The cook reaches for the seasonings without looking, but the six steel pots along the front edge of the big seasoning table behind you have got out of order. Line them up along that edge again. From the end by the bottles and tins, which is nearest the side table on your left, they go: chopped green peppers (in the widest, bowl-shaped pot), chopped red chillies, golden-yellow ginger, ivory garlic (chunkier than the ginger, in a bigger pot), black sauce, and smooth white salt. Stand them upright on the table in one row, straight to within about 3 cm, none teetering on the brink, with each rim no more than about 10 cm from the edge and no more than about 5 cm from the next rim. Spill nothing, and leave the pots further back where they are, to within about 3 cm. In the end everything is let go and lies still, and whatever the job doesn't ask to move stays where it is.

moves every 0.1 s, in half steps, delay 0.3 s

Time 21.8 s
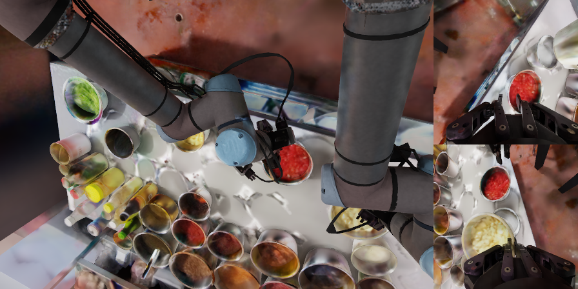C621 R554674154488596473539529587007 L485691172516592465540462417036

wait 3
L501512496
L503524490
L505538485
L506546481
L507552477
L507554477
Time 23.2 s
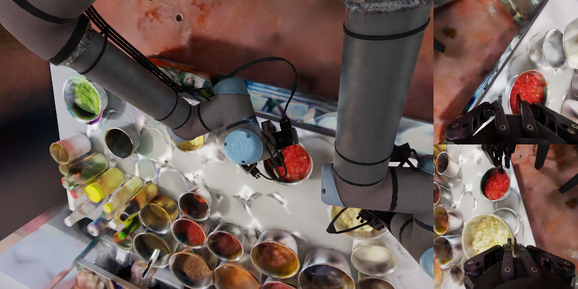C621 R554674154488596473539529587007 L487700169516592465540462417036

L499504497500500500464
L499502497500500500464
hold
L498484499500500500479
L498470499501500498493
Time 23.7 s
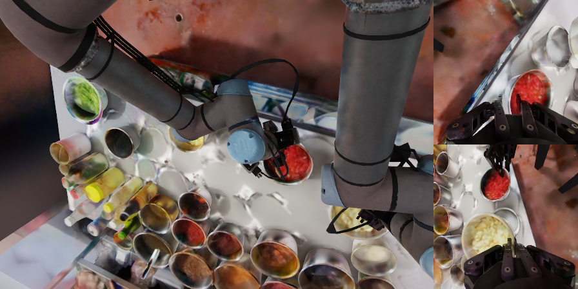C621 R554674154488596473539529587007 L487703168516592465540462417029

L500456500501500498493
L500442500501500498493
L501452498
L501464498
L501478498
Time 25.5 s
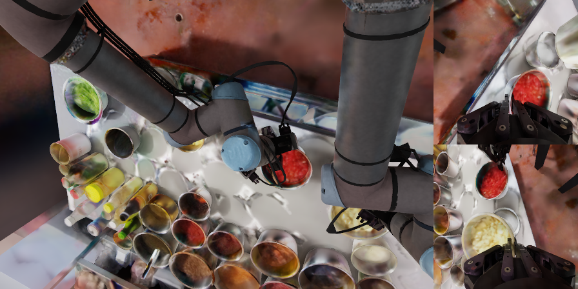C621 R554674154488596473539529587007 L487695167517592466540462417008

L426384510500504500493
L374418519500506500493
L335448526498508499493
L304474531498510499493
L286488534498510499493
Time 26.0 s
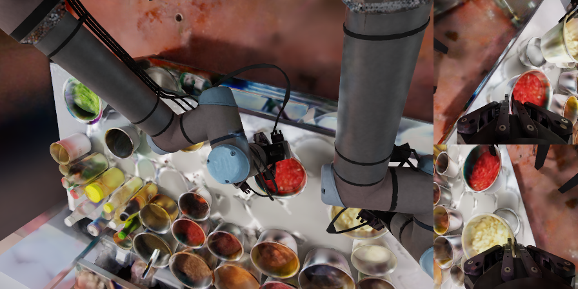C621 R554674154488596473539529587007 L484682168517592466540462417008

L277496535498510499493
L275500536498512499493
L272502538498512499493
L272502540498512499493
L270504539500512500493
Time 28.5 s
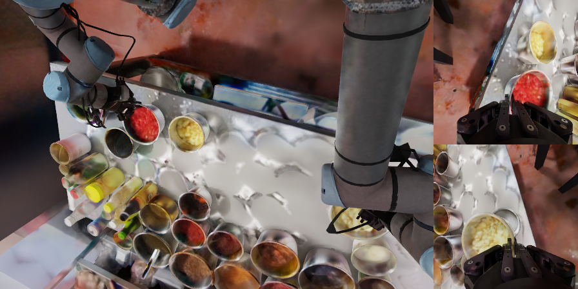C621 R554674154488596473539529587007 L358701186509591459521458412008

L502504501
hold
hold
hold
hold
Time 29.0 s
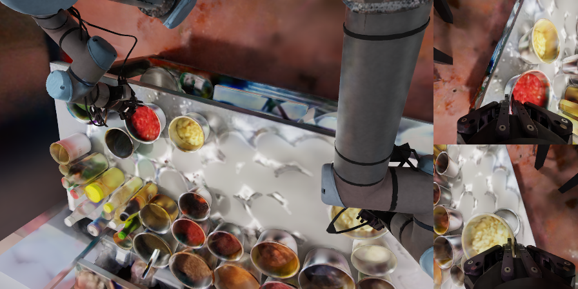C621 R554674154488596473539529587007 L358702186509591459521458412008

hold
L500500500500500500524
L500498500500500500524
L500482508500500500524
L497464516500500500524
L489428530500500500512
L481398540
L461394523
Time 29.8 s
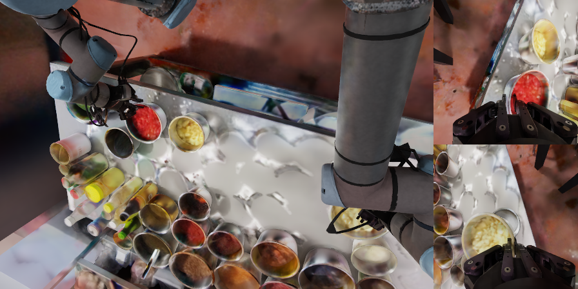C621 R554674154488596473539529587007 L359702186510591459521458412026

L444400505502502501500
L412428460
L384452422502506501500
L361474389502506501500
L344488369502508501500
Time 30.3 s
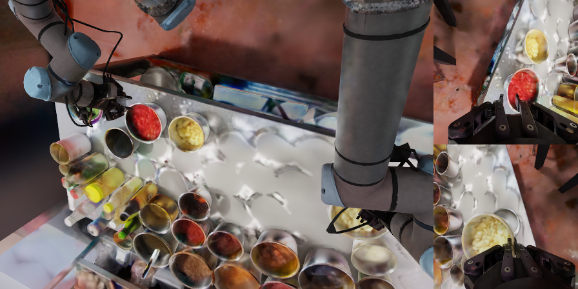C621 R554674154488596473539529587007 L356691190510591459521458412032

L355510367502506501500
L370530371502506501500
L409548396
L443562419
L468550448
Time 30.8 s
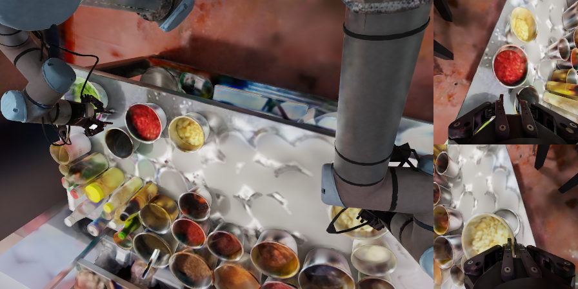C621 R554674154488596473539529587007 L337684176509591460519459411032

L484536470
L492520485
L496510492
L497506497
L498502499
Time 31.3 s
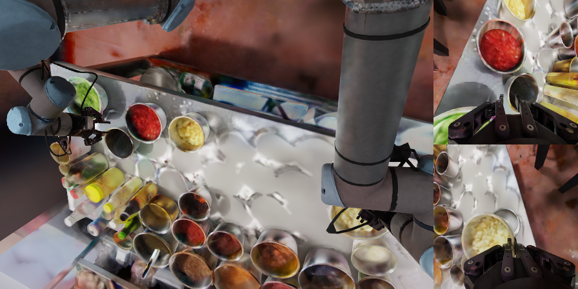C621 R554674154488596473539529587007 L326692162508591460517460410032

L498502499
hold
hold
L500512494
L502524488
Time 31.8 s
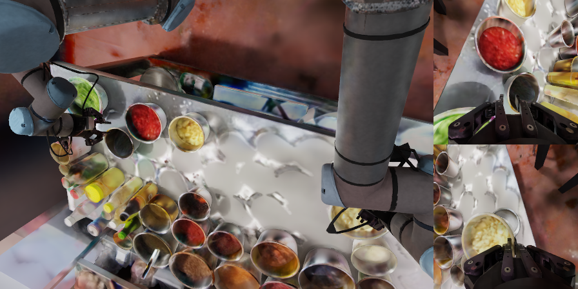C621 R554674154488596473539529587007 L326693162508592460517460410032

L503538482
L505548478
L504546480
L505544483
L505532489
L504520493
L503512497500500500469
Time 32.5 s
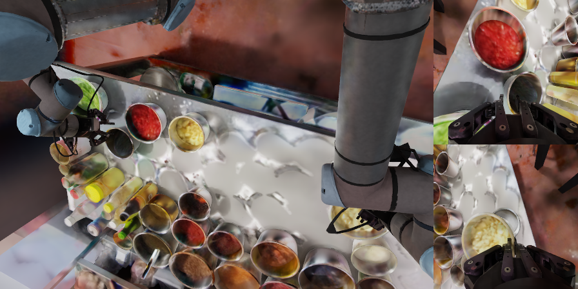C621 R554674154488596473539529587007 L326698159508591460517460410032

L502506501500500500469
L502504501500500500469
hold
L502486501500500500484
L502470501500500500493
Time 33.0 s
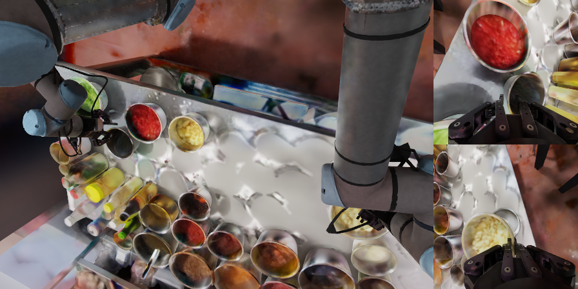C621 R554674154488596473539529587007 L326701158508591460517460410024

L502456501500500500493
L500442500500500500493
L498452499
L498464499
L498478499
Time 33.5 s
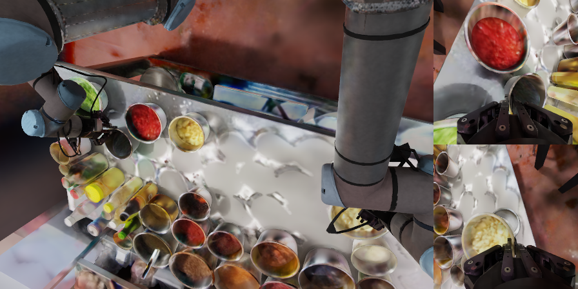C621 R554674154488596473539529587007 L327699158508592461517460410008

L498486499
L498490499
L498494499
L498496499
hold
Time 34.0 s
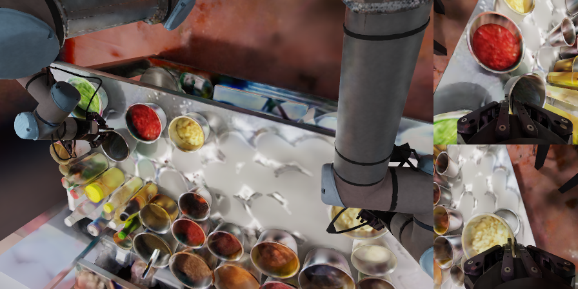C621 R554674154488596473539529587007 L327695158508592461517460410008

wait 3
L500480500
L501460498
L506416500
L513380500
L550378501500498500493
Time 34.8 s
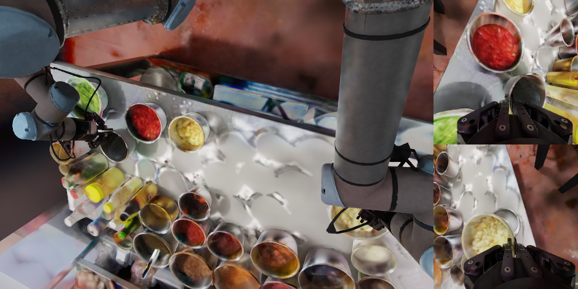C621 R554674154488596473539529587007 L327693158508592461517460410008

L585386504
L636420507500494500493
L677450509500492500493
L708474511500490500493
L727490512500488500493
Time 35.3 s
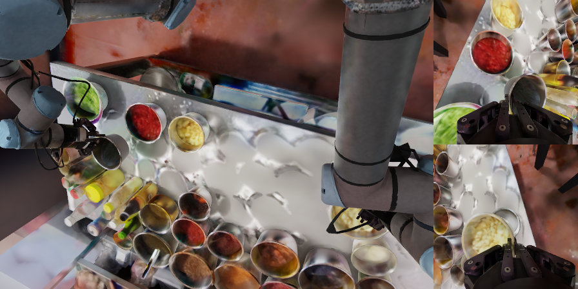C621 R554674154488596473539529587007 L331678158508591460518460410008

L735496513500488500493
L739500514500488500493
L741502515500488500493
L741502515500490500493
L741502515500490500493
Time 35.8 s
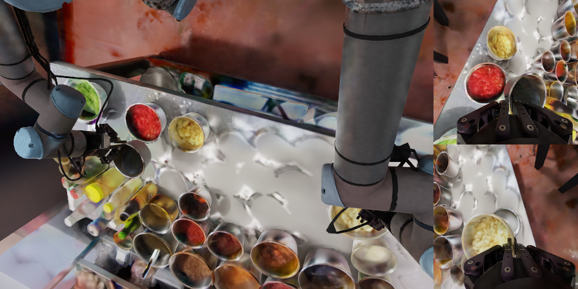C621 R554674154488596473539529587007 L361673159510591461522459411008

L741502515500490500493
L743502515500490500493
L743502515500488500493
L743502513500488500493
L741500513500488500493
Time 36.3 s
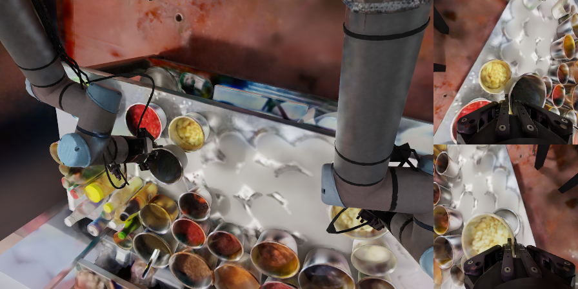C621 R554674154488596473539529587007 L397673161512591461527459413008

L743502513500488500493
L743502513500490500493
L743502513500490500493
L743502513500490500493
L741502513500490500493
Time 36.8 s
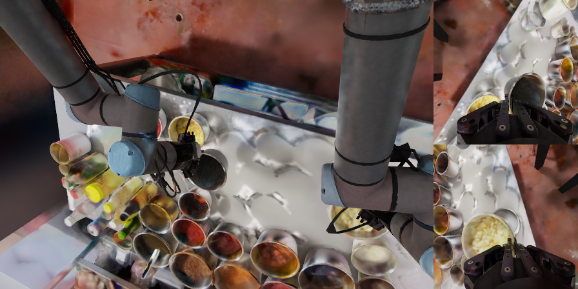C621 R554674154488596473539529587007 L434673162514591462532459415008

L741504513500488500493
L714526513500490500493
L687550512502490501493
L635596511502494501493
L592636508
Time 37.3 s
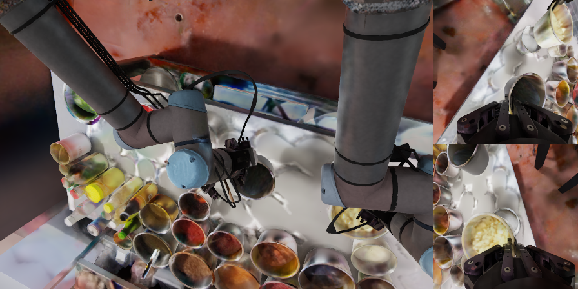C621 R554674154488596473539529587007 L470673163517591462537459417008

L553646506
L528644505
L513620506
L507596504
L503564505
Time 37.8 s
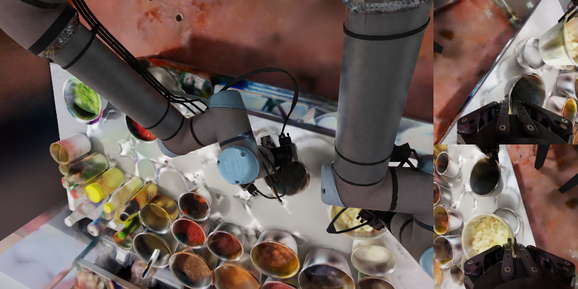C621 R554674154488596473539529587007 L489687164518591463540459418008

L501540504
L501524504
L501514503
L501508503
L501506503
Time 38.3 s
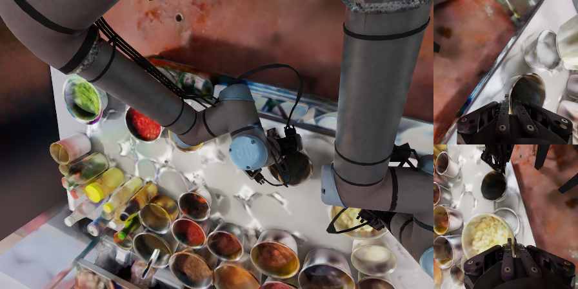C621 R554674154488596473539529587007 L490699164518591464540459418008

hold
hold
hold
hold
hold
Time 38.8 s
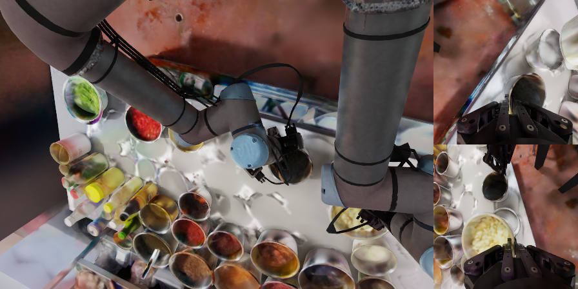C621 R554674154488596473539529587007 L490701165518592464540460418008

L500498500500500500520
L500496500500500500520
R480500502 L496478507500500500520
R460500506500502500493 L491460514500500500520
R414500515500504500493 L478426529498500499509
R371496523500506500493 L465398544
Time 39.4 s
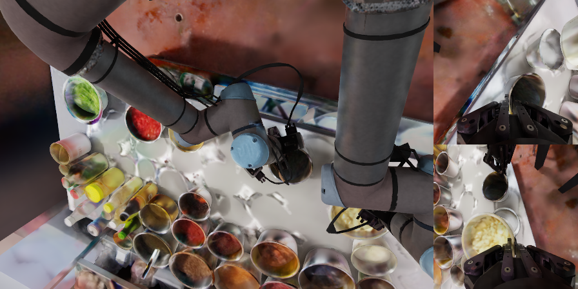C621 R554674154488596473539529587007 L490701165517592464540460417013

R332496529500508500493 L427402553496502499513
R305496535500510500493 L392414556496504499513
R287498538500510500493 L350442556494506498513
R277498541500510500493 L319466555492508498513
R273498542500510500493 L297482554492510498500
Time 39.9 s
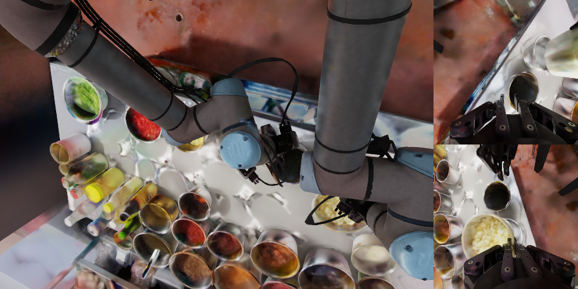C621 R540675157487596474541529586007 L486690170518591463540459418028

R271498543498510499493 L284492554490510497500
R271498543498510499493 L280498555490510497500
R271498543498510499493 L277500556490510497500
R271498543498510499493 L277500556490510497500
R273500542500510500493 L277502556490512497500
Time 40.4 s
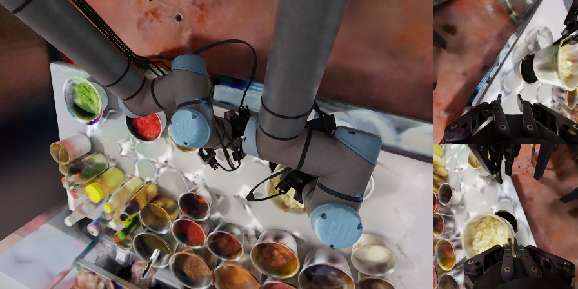C621 R507675163486596475546529584007 L459684177517590459536456418041

R298520537500508500493 L277502556490512497500
R322540534500508500493 L277502556490512497500
R371584525 L277502556490510497500
R411626518 L278502554490510497500
R448634511 L280502555490510499500
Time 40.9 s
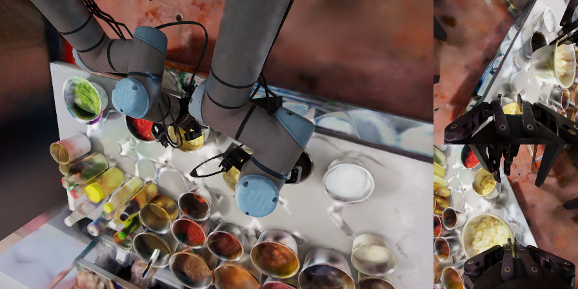C621 R473675169485596475550529582007 L425684185516587454530451418041

R473634506 L280502555490512499500
R486608504 L280502555488512498500
R493586502 L278500554489512496500
R497556501 L277500556489512496500
R499536502 L277498556489512496500
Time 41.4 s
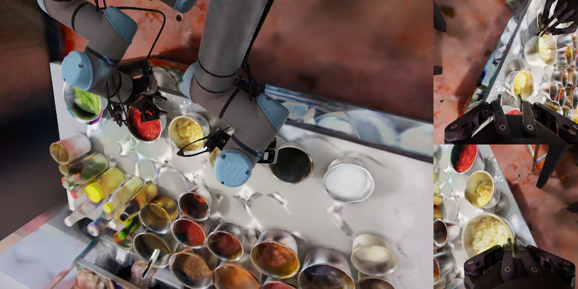C621 R460691171484596476552529581007 L391684193514585449525447419041

R500520500 L275498555489512496500
R500510500 L275496555488512498500
R500506500 L273496555489510496500
L273498557490510497500
L273498557490510497500
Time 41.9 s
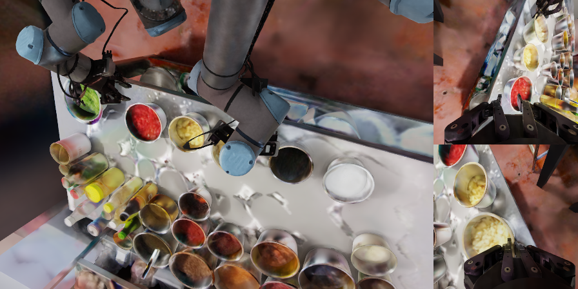C621 R459700171484596476552529581007 L361684201513582445520443420041

L273500557490512497500
L275500557490512499500
L275500555490512499500
L303510541490510499500
L330522527492508498500
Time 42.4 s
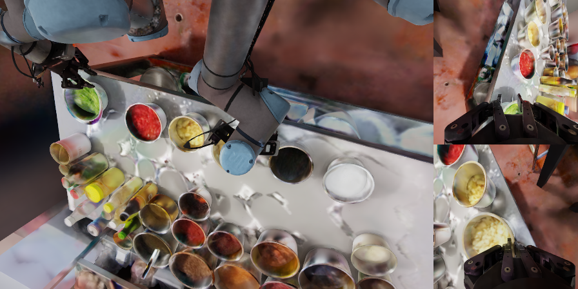C621 R459700171484596476552529581007 L327684208511579440515439422041

L380534502494506498500
L424546482
L456538480
L478528483
L489516488
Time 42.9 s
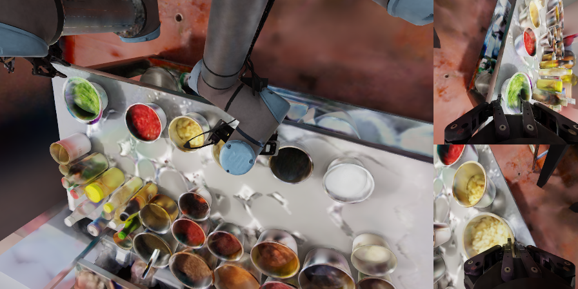C621 R459701171484596476552529581007 L296686214509576436510435425041

L495508494
L497504497
hold
hold
hold
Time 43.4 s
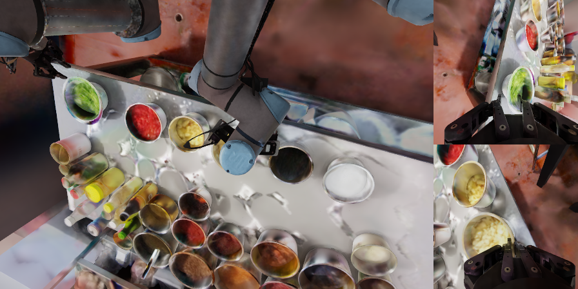C621 R459701171484596476552529581007 L292690212508576435509435425041

hold
hold
R500498500500500500525 L504508493
R500498500500500500525 L507516483
R503482505500500500525 L508526475
R504466508500500500525 L512536468
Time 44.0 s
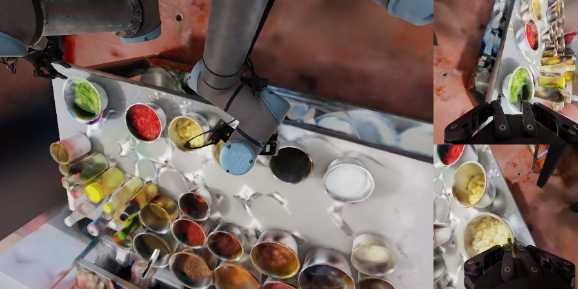C621 R459701171484596476552529581007 L292690212508575435509434425041

R511428518500500500515 L511542464
R517396526 L510544461
R523368534500500500508 L510544461
R525350539500500500508 L508544463
R525366535500500500508 L508540467
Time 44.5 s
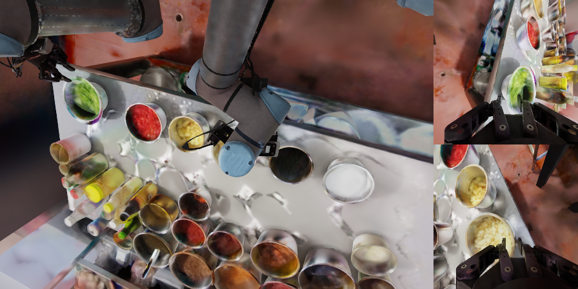C621 R460698172484596476552529581032 L292693209508576435509434425041

R522386530500500500508 L506534473
R514422521 L506526481
R510452514 L504516487
R506474508 L502510492500500500460
R503488503 L503506497500500500460
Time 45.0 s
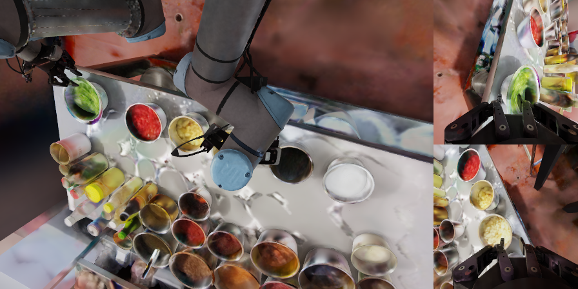C621 R463678177484596476552529581040 L293699203508576435509434425041

R502496501 L503504499500500500460
hold
L503486499500500500475
L502472501500500500486
L502456501500500500486
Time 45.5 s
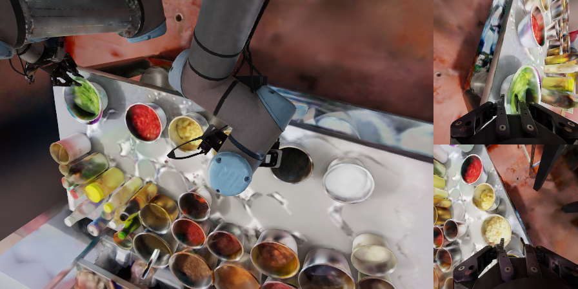C621 R464672179484596476552529581040 L294701202508576435509434425020

L498444499500500500486
L498454499
L498466499
L498478499
L497488501
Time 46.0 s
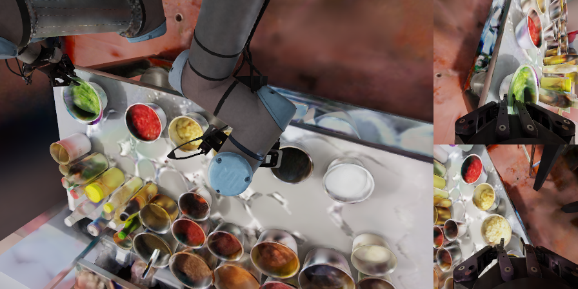C621 R464672179484596476552529581040 L294697202508575435509434425014

L497492501
L497494501
hold
hold
hold
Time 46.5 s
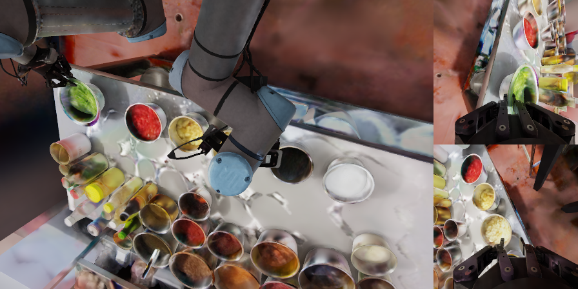C621 R464672178484596476552529581040 L294694202508575435509434425014

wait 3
L516502490498498499490
L531502480
L564506463494496498490
L590508446492496500490
L591522445490496499490
L584534451492496500490
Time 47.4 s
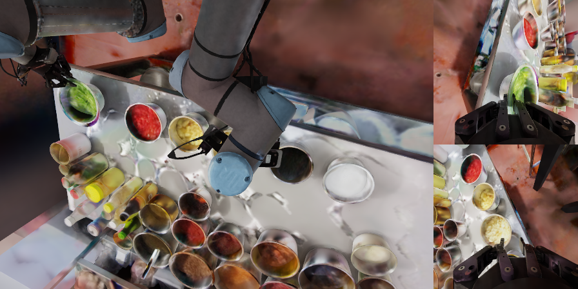C621 R464672178484596476552529581040 L295694201508575435509434425014

L561540465494496498490
L541544477
L525534487
L513524493
L508514496
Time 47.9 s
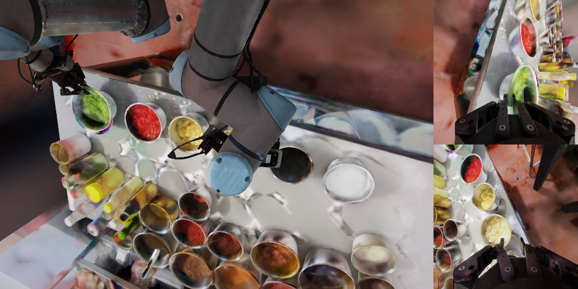C621 R464672179484596476552529581040 L306697194510572432511431428014

L505508497
L504504499
L504502499
L504502499
hold
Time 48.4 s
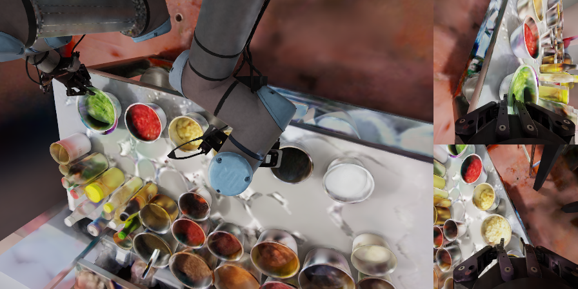C621 R464672179484596476552529581040 L308701193510572431511431429014

hold
hold
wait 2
L499500502500500500523
L499498502500500500523
L496488511500500500523
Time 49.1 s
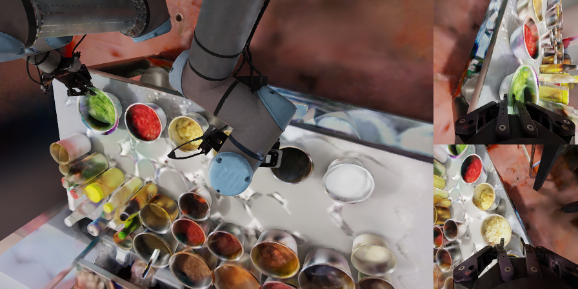C621 R464672179484596476552529581040 L309701193511572431511431429014

L495476524500500500523
L489446549499500502512
L486422573
L482394597499500502504
L481374615
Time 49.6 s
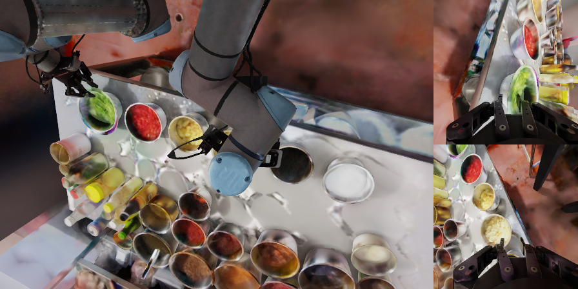C621 R464672179484596476552529581040 L309700194511572432511431429036

L481368622499502502505
L483368622499502502505
L487388603
L488406584
L493436556
